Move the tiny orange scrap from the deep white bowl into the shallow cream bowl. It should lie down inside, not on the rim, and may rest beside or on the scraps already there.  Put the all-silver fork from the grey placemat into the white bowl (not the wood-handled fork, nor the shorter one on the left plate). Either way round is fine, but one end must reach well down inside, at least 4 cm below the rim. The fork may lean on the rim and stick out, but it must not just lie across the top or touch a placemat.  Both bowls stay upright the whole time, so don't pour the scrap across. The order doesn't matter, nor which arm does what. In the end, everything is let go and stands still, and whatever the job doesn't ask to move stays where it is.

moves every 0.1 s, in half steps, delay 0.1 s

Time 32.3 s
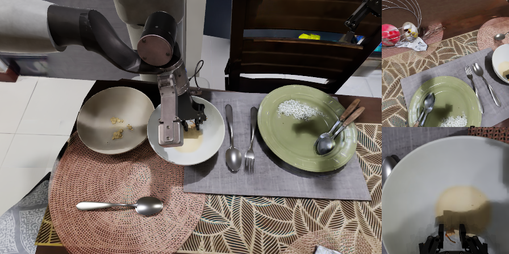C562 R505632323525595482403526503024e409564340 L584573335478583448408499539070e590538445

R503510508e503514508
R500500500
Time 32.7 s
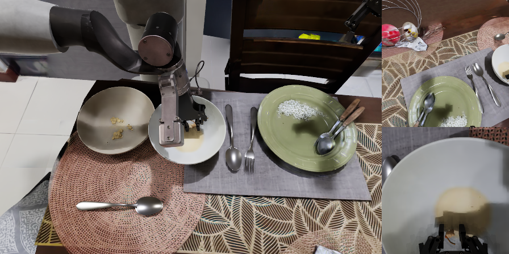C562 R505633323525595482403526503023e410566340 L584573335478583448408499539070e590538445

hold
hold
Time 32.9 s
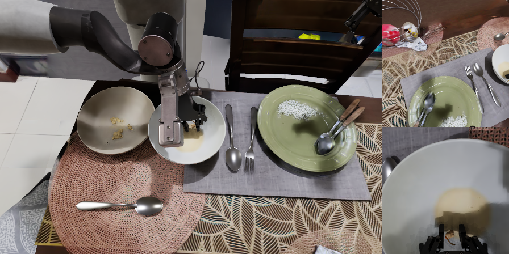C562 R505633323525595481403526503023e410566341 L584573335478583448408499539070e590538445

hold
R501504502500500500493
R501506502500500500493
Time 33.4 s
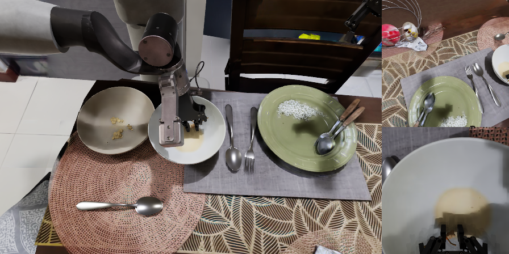C562 R505633323525595481404526503017e410566341 L584573335478583448408499539070e590538445

R500504500500500500493
R500502500500500500493
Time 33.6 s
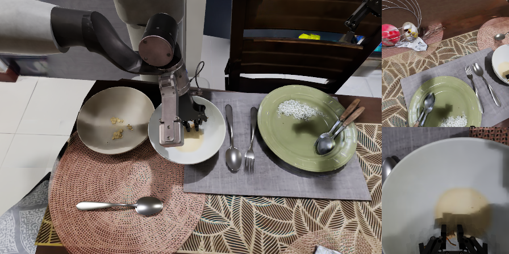C562 R506633323525595481404526503015e410566341 L584573335478583448408499539070e590538445

R500502500501500502495
R500502500501500502495
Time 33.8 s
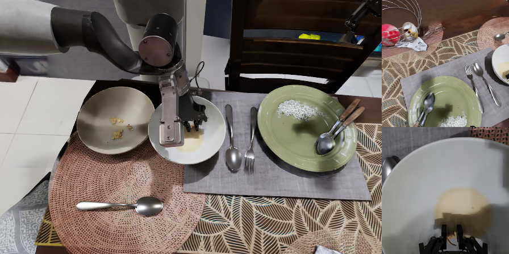C562 R506633323525595481403526502015e410566341 L584573335478583448408499539070e590538445

R500502500500500500495
R498502501502500499504
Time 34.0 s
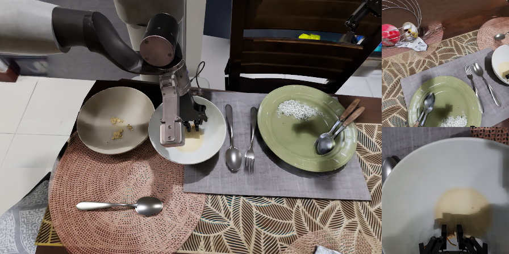C562 R506633323525595481403526502015e410566341 L584573335478583448408499539070e590538445

hold
R498496501
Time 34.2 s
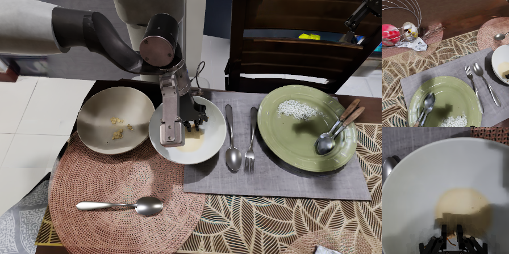C562 R506633323525595481404526503015e410566341 L584573335478583448408499539070e590538445

R497490499500498500500
R496474495496490501500
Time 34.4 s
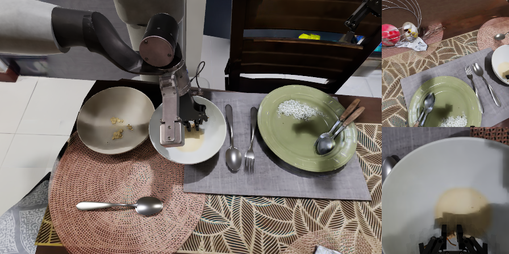C562 R506633323525595482404526503015e410566341 L584573335478583448408499539070e590538445

R497460492492484503500
R496452489490478501500
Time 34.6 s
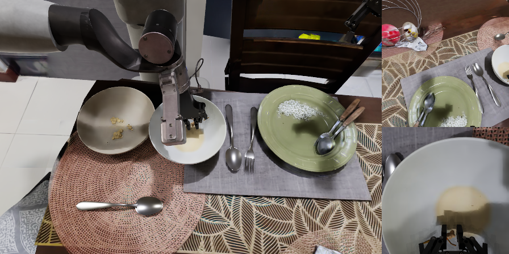C562 R505630323525595481403525496015e409564339 L584573335478583448408499539070e590538445

R492450490488472502500
R492448488488470502500
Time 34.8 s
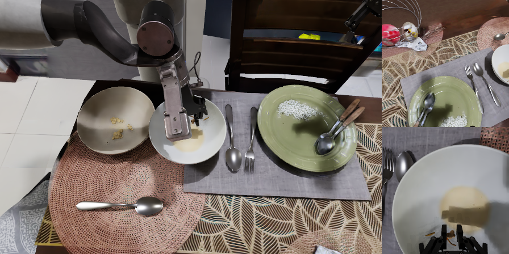C562 R505626323526594481404524488015e408562338 L584573335478583448408499539070e590538445

R492446490487470500500
R492448490487470500500
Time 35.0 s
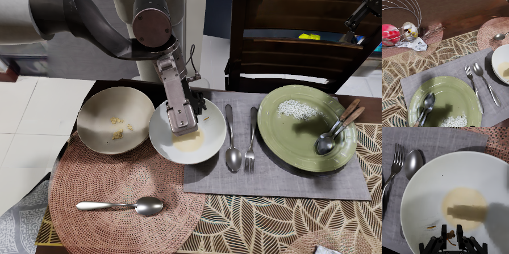C562 R504620322529594480406523473015e406557337 L584573335478583448408499539070e590538445

R492452490488472502500
R495462491490480501500
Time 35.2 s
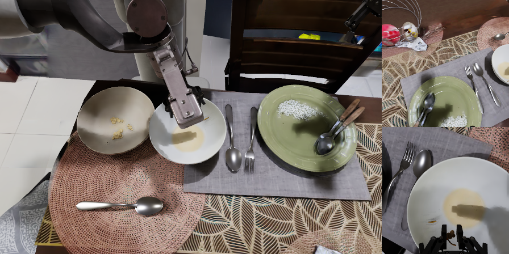C562 R503616322530593479410521463015e404554336 L584573335478583448408499539070e590538445

R497474492494488500500
R499486496496494499500e495476493
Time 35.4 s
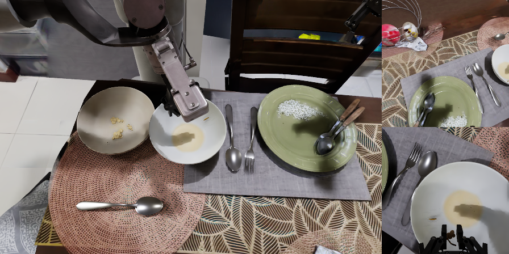C562 R503613322531593479411520458015e403552335 L584573335478583448408499539070e590538445

R499492496e498482494
R496496495
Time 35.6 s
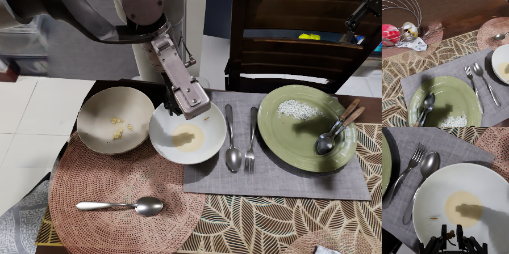C562 R503613322531592478412520457015e403551335 L584573335478583448408499539070e590538445

R499498496
hold
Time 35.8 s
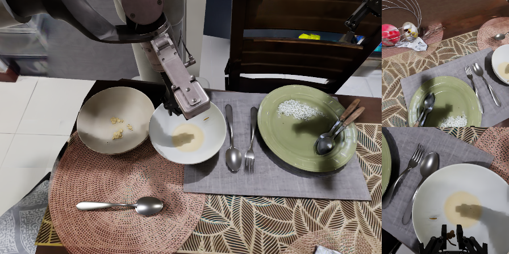C562 R503612321531592478412520457015e403550335 L584573335478583448408499539070e590538445

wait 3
R485498499
R470500500501500502500
R447500499500500506500
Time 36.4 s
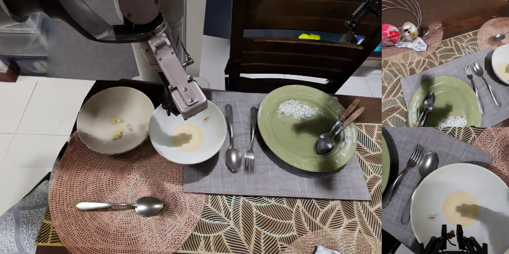C562 R501612321531593478412519457015e400550335 L584573335478583448408499539070e590538445

R432500500498498507500
R439502500498498507500
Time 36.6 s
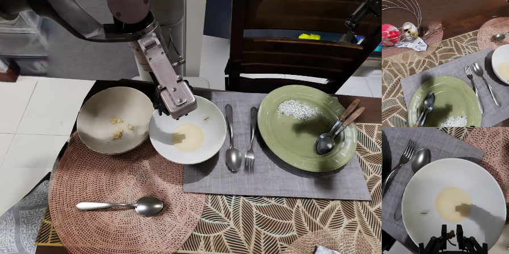C562 R496612321529593478412518457015e397549336 L584573335478583448408499539070e590538445

R439502500e451472513
R432500500500500506500e446468516
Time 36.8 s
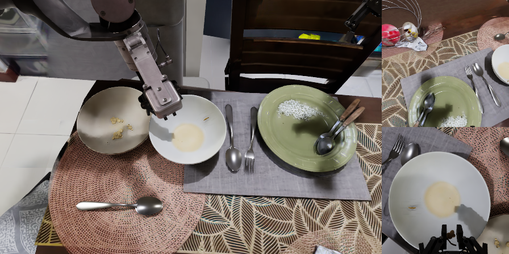C562 R488613322528594478412516456015e391546338 L584573335478583448408499539070e590538445

R429500497499500509500
R430502499498500507500
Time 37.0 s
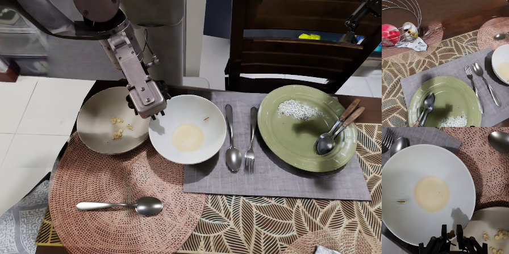C562 R481613321525594478411513456015e385544340 L584573335478583448408499539070e590538445

R426504500498500507500
R432504500
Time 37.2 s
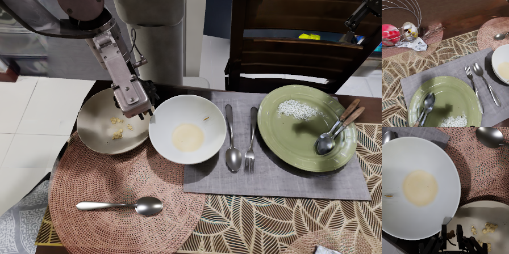C562 R476613321523595477411511456015e382543342 L584573335478583448408499539070e590538445

R437514501499500504500
R435526501e453486535
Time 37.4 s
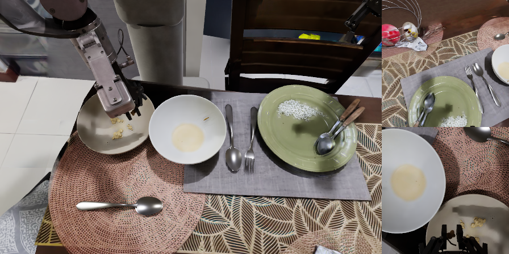C562 R467614321521595477411509456015e375542346 L584573335478583448408499539070e590538445

R444528504e460486531
R448536501
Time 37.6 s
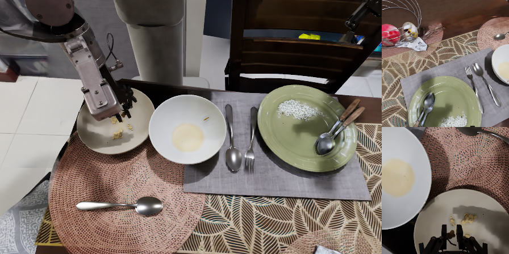C562 R463617321521595477411509456015e372541349 L584573335478583448408499539070e590538445

R454544501
R456548507
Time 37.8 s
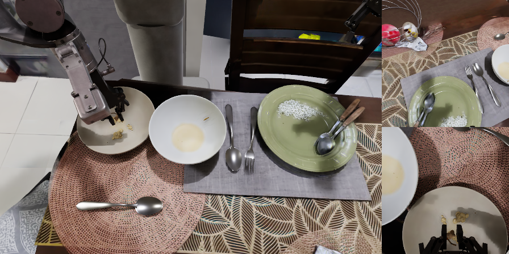C562 R457621321521595476411509455015e368541353 L584573335478583448408499539070e590538445

R470532506
R478528503
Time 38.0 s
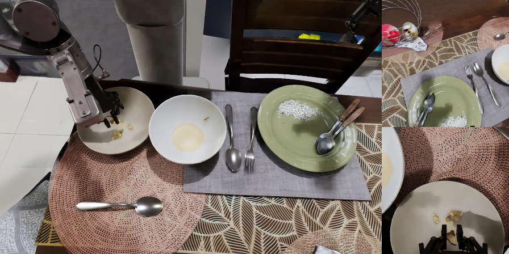C562 R455624321521595477411509456015e366541355 L584573335478583448408499539070e590538445

R484528501
R482528502
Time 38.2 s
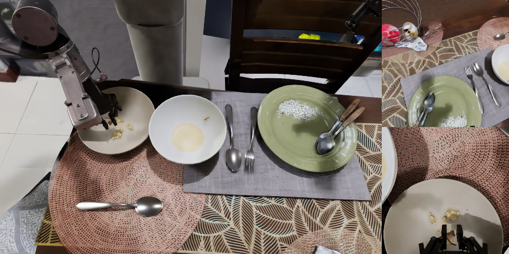C562 R453627321521595477411509456015e365542356 L584573335478583448408499539070e590538445

R486522503
R488518502
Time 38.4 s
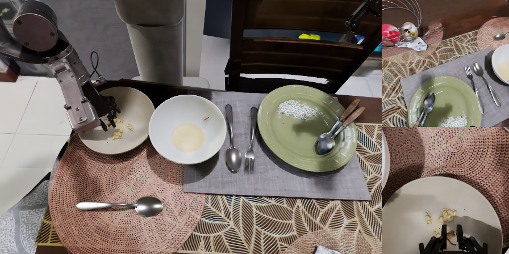C562 R452629321521595477411509456015e365543357 L584573335478583448408499539070e590538445

R490516501
R492512501
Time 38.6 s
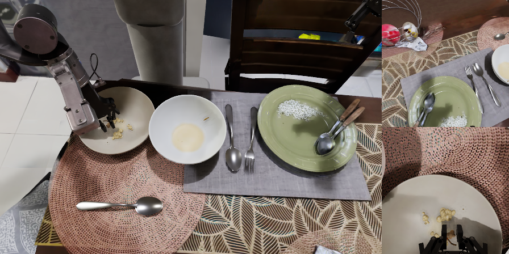C562 R451631321521595477411509456015e364543357 L584573335478583448408499539070e590538445

R494512502
R496514501
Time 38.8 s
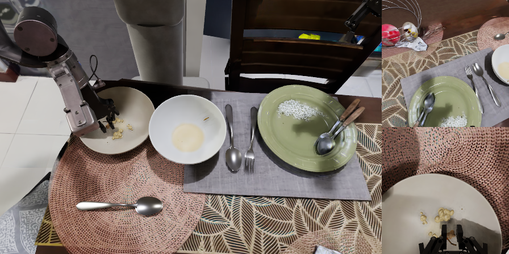C562 R450632322521595477411509456015e364543357 L584573335478583448408499539070e590538445

R496516501
R498512501
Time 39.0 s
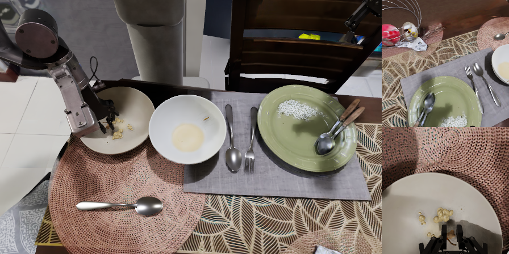C562 R450633322521595477411509456015e364544358 L584573335478583448408499539070e590538445

R500506500
hold
